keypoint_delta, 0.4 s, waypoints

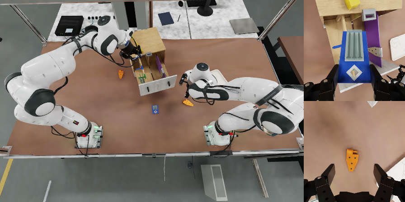R 269 1038 539, -4 100 2, 41 0 91, 78. L -121 784 685, 33 93 16, 93 -35 11, 56. Camera 1192, -2 91 41, 100 2 0

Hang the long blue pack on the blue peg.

R510557488499500494515501496 L470509498474508493553484487
